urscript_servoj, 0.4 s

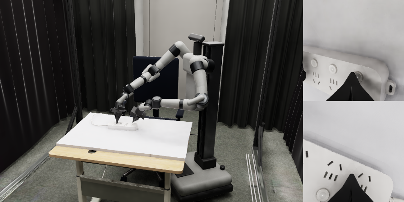R joints -45 4 -46 -53 -11 19 -46, 605 44 46, 27 46 -84, 96 -10 25, 0. L joints -15 41 -30 -111 -41 -1 -59, 495 74 51, 32 -43 -84, -77 40 -50, 0. Camera 934 1713 816, -31 -89 -34, -94 33 0
servoj([-0.7824, 0.0615, -0.7966, -0.9252, -0.1882, 0.3294, -0.8002]) # right
rq_move(255) # right
servoj([-0.2548, 0.7102, -0.5299, -1.9449, -0.7089, -0.0213, -1.0281]) # left
rq_move(255) # left

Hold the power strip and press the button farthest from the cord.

servoj([-0.7698, 0.0558, -0.7963, -0.9100, -0.2071, 0.3049, -0.7903]) # right
servoj([-0.2523, 0.7118, -0.5283, -1.9379, -0.7098, -0.0348, -1.0175]) # left
